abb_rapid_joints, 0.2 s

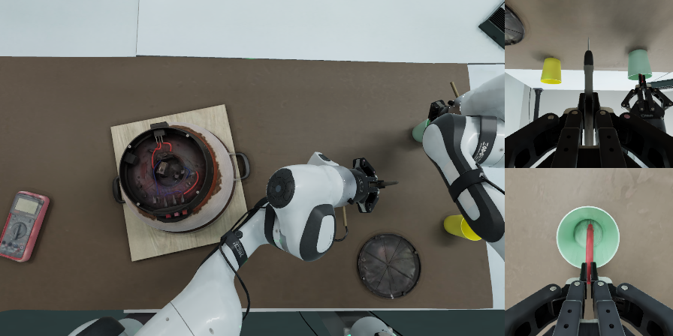R joints 3 23 -14 -97 -4 124 67, 670 -533 106, 5 -17 -98, -95 -30 0, 7. L joints -52 38 -6 -76 -54 151 -106, 500 -323 197, 6 -80 -60, 100 7 0, 11. Camera 458 10 879, 12 -2 -99, 0 -100 2
T_ROB_R: MoveAbsJ [2.9,23.3,-13.6,-96.7,-3.6,123.9,66.5], vmax, fine, tool0;
T_ROB_R: g_MoveTo 6.8;
T_ROB_L: MoveAbsJ [-51.9,38.0,-6.3,-76.3,-53.6,150.8,-105.5], vmax, fine, tool0;
T_ROB_L: g_MoveTo 10.7;

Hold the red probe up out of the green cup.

T_ROB_R: MoveAbsJ [3.9,19.2,-13.3,-94.6,-4.1,117.5,67.6], vmax, fine, tool0;
T_ROB_R: g_MoveTo 0.0;
T_ROB_L: g_MoveTo 0.0;
